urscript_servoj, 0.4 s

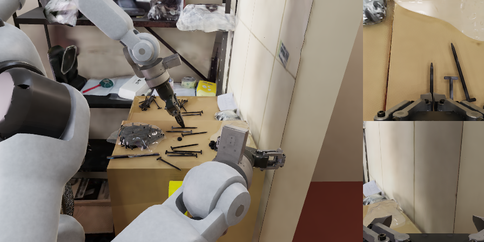R joints -104 58 70 133 43 -32 -22, 425 -334 198, 93 28 -24, 28 -96 -1, 102. L joints -54 -74 116 -97 -135 23 -7, 535 5 57, 30 -30 -91, -69 -72 1, 3. Camera -141 -630 595, 63 60 -49, 69 -72 1
servoj([-1.8170, 1.0059, 1.2195, 2.3293, 0.7464, -0.5627, -0.3909]) # right
rq_move(0) # right
servoj([-0.9470, -1.2940, 2.0327, -1.6845, -2.3582, 0.3987, -0.1136]) # left
rq_move(246) # left

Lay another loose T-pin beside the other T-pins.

servoj([-0.9677, -1.2940, 2.0275, -1.6818, -2.3666, 0.4234, -0.1058]) # left
rq_move(255) # left
